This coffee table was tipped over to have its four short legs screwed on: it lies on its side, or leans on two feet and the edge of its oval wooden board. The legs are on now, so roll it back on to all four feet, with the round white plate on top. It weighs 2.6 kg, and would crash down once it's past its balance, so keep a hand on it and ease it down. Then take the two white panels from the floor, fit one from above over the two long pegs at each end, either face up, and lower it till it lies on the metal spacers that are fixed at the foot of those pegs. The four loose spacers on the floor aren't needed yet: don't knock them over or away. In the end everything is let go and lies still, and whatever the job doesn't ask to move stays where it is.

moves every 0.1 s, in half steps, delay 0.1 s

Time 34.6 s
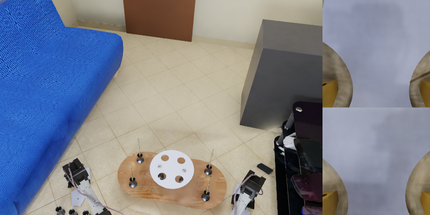C544 R635925454506597524597500475086 L356924488499597523600500502087

R497502503502490499500 L504506501
R497502503502490499500 L504506501
R497502503502490499500 L504506501
R497502503502490499500 L504506501
R496502501500492500500 L504506501
R496502499 L504506501
R496504499 L504506501
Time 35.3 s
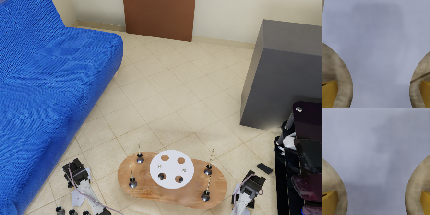C544 R635925455506597524598499478086 L356924488500597523600500502087

R496502499 L504506499
R496504499 L504506499
R496504499 L503506497
R496504499 L503504497
R496504499 L503504497
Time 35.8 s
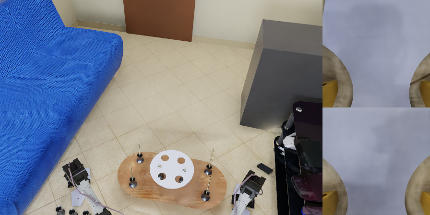C544 R635925455506597525598499479086 L356924488500597524600499502087

R496502499 L503504497
R496504499 L503504497
R496502499 L503504497
R495502497 L503504497
R495502497 L503504497
R495502497 L503504497
R495502497 L503504497
R495502497 L503504497
R496502499 L503504497
R495502497 L503504497
R498500499501500502460 L503502497498500501460
R495498497501500502460 L503498497498500501460
R499496496498500501479 L500498494498500501478
R499496496498500501485 L500498494496500501484
R502472499498500501485 L499470496496500501484
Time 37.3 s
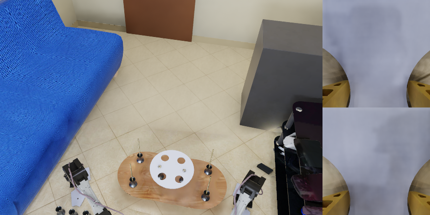C544 R635925455505597525598500479061 L356924489501597525600499502061

R502448501500500500485 L498442499496500501484
R509408508 L492396507
R513376517 L485354513
R523350531510500491490 L476320532510500512490
R527380536513500488490 L462342549518500518490
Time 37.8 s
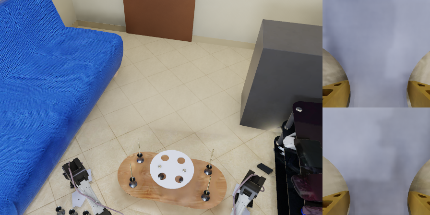C544 R632914452500598519598504479061 L360915484509598515600491503061

R528380538513500488490 L465332552520502519490
R515374529510500491490 L497334538517502514490
R508352527512502490490 L524324533514504513490
R517378537517502487490 L517352537517504514490
R507374540521502486490 L538358537518504513490
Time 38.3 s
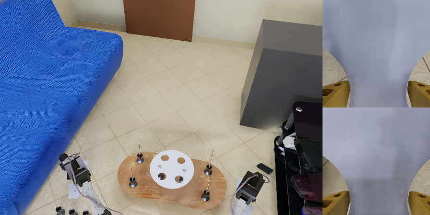C544 R634895454502598521598502479061 L361892489505598520600495499061

R487374529516502489490 L558364527517502510490
R471358523516502491490 L583354522517504508490
R472344531521502488490 L595346518519504507490
R470342532523504487490 L598350515518504505490
R464346527522506489490 L598360509516502504490
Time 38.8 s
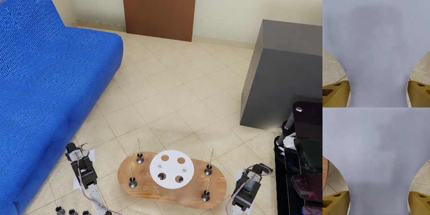C544 R628875456503597525598502481061 L376871494503596527600498493061

R461350524522506489490 L600364506516502504490
R462350521522506489490 L600364506516500504490
R462348519522506489490 L596358508518500505490
R461348517522506489490 L589350514521500507490
R457352517522508489490 L587344521525500507490
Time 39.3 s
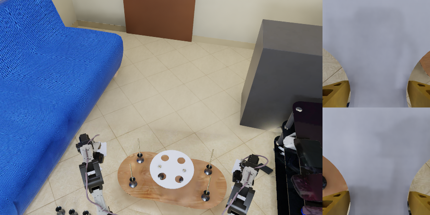C544 R619852458504595530598502481061 L397853495507596527599497487061

R453354516521508492490 L590342517525498507490
R442360517521508492490 L597350511524498505490
R436364516521508492490 L600356508524498505490
R435384515519510494490 L592374502522496504490
R439402513519510494490 L580390497521494502490
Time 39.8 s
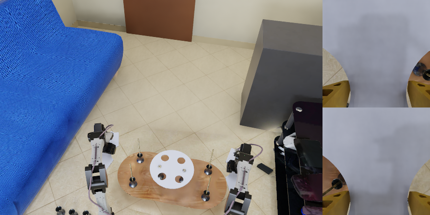C544 R606831463504593536599502483061 L419833500508594533598499480061

R443418512515512496490 L573402493519492501490
R462434505513510496490 L545418491517490501490
R461446509514510498490 L551428489517492501490
R451460512510510499490 L559438487515492500490
R436462516508508500490 L577440484514494498490
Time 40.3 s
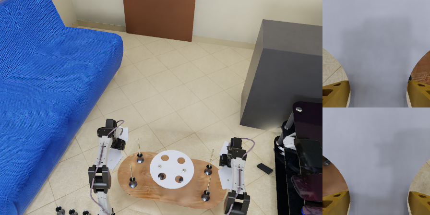C544 R595823466504592540598503482061 L433826500508594534598499480061

R454468513508510500490 L557442488514492498490
R458480514504512499490 L553456489512490499490
R459486516502512499490 L554466491508490500490
R452488520502508499490 L560472491508492498490
R459486516504508499490 L555476495506492498490
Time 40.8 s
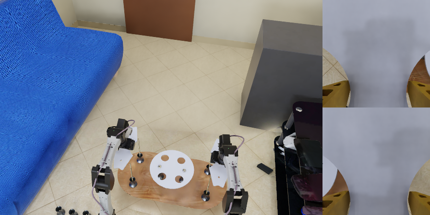C544 R583824471502592538598505482061 L448824499510593536598497479061

R479480508506510498490 L528478496506490498490
R489484505503510497490 L513484500504490501490
R493490506503508497490 L506490500503492503490
R492496509501506496490 L509492502503494503490
R492494507501504496490 L510492499
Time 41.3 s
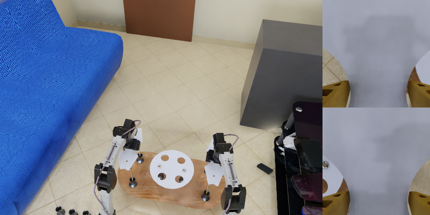C544 R579826473502594535598505480061 L453828499509594532598496482061

R493490506503504497490 L508486500505496503490
R497484503505504496490 L504482499505496503490
R499484502505504496490 L502484501505496503490
R497486505503504497490 L501486502505496503490
R497490505503504495490 L501484502505496503490
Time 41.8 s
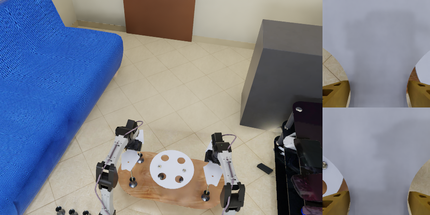C544 R578829474503594533598504480061 L454831500509595530598497482061

R497486503503504495490 L500480500507496502490
R498482501505504496490 L500476500507496502490
R500478500507504496490 L499470498509498502490
R502476499507504496490 L499470498509498502490
R502476499507504496490 L499470496509498502490
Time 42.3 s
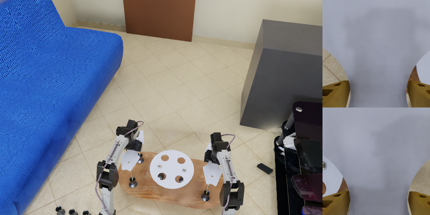C544 R578830475503595531598504480061 L455832500508596528598497482061

R502476499507504496490 L499470496509498502490
R502476499507504496490 L499470496509498502490
R502476499507504496490 L499470496509498502490
R502478499507504496490 L499470496509498502490
R499482498506502498490 L499470496508498500490
R501484496 L499472496508498500490
R501486496 L497474497506498498490
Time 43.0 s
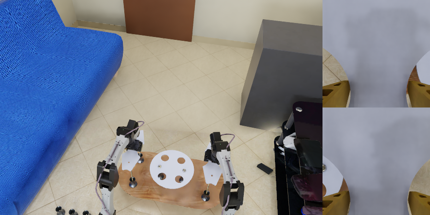C544 R578829475505595532598503478061 L455832500507595529598498483061

R501484496 L499474496506498498490
R501486496 L499476496506498498490
R501484496 L499478496506498498490
R501486496 L499480496506500498490
R501486496 L499480496
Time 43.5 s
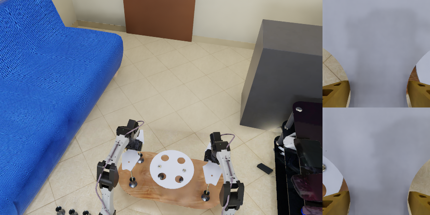C544 R578829475505595532598503478061 L455831500507595530599498483061

R501486496 L499480496
R501486496 L499480496
R501486496 L499480496
R501486496 L499480496
R501486496 L499480496
R501488498 L499480496
R499494498 L499482496
L499490498
hold
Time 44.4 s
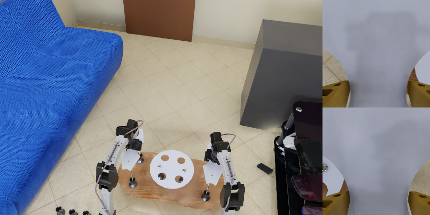C544 R578827474505594534598503478061 L455828500508594532599498483061

hold
L500504500
L500504500
R495504504 L505508503
R491508505498498499490 L507514504
R493516506496498499490 L508522506496500501490
R496524509494498500490 L506532505492500502490
R501532510491500498490 L502542506488500503490
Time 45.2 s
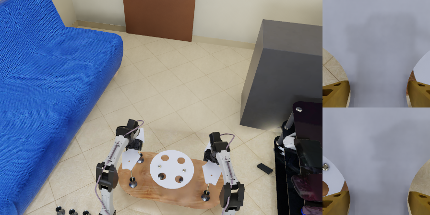C544 R577827474505594534598503479061 L456828500508594533598497482061

R500538513487500500490 L502552508487500506490
R500548515485500498490 L503560510483500507490
R500552515485500498490 L503568510481500507490
R500550513485500498490 L503570510481500506490
R501546510487500500490 L502560508483500505490
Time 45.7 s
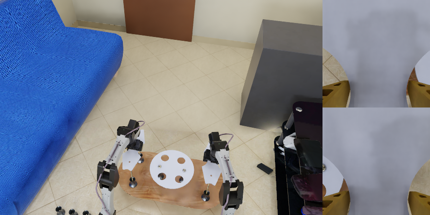C544 R577831476505595530598501479061 L456833501507595529598498483061

R501544510487500500490 L502554506485500504490
R500538508489500499490 L502548506487500504490
R500540508487500500490 L501546504488500503490
R500542508487500500490 L501548504487500504490
R500544508487500500490 L501554504485500504490
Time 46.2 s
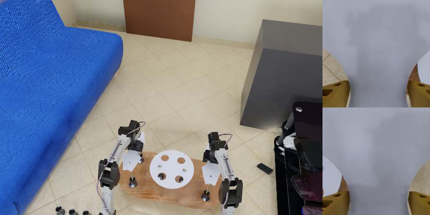C544 R577834476505596527598501479061 L456835501506596527598499483061

R500542508487500500490 L502556506485498504490
R500536506489500499490 L501550504487498504490
R500532506492500500490 L501540502488500503490
R500528506492500500490 L501536502490500503490
R499528504492500500490 L501536502490500503490
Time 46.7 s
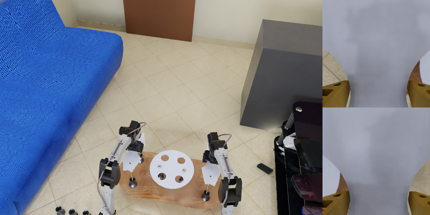C544 R577836476505597525598500479061 L456838502505597524598499483061

R499528504492500500490 L501536502490500503490
R499528504492500500490 L501536502490500503490
R499528504492500500490 L501536502490500503490
R499528504492500500490 L501532502490500503490
R499524504494500500490 L500522500494500502490
R501514502 L500510500
R501506502
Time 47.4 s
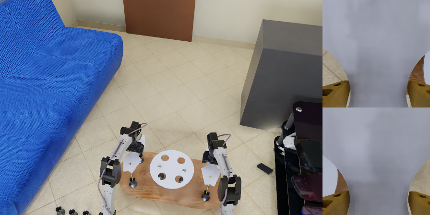C544 R577839477506597522598499479061 L456842502504598520598499483061

hold
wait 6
R500522492 L497522490
R501542481 L496542480
R500562479 L496554478
R502558479499500502490 L494542481499500498490
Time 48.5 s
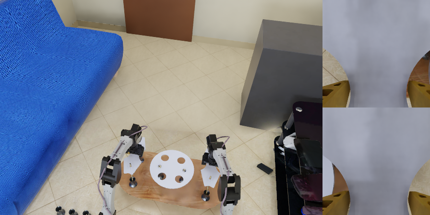C544 R577847477506598521598499479061 L456852501503598518598500483061

R501552481 L496532487
R502550485 L498534486
R501552483 L496540487
R502554485504500501490 L498542486503500497490
R502556485 L499544488
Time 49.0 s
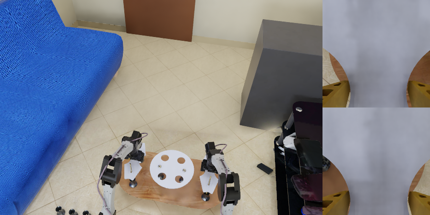C544 R576862476506597522598499479061 L456865501504598520598500483061

R502558487 L497544490503500497490
R502536487 L497524490
R503538489500500500490 L500526492
R502546493 L501528496501500498490
R504550491 L501534496
